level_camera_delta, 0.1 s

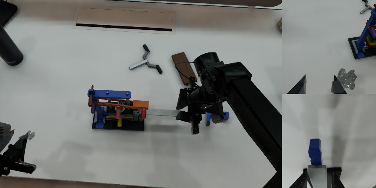R 115 701 265, -40 92 -2, -5 -4 -100, 30. L -279 556 152, 18 58 80, 97 0 -23, 32. Camera 765, 0 91 42, 100 0 0

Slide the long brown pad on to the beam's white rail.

R510480500501501500501 L500500500500500500501
